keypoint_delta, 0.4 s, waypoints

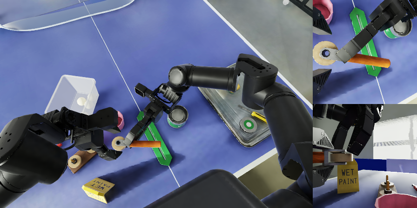R -99 622 144, -60 1 -80, 1 100 1, 33. L -137 612 144, 35 94 7, 16 1 -99, 69. Camera 756, 0 90 43, 100 0 0

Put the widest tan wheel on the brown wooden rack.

R500500500500533500500467499 L507509500492500530503502465
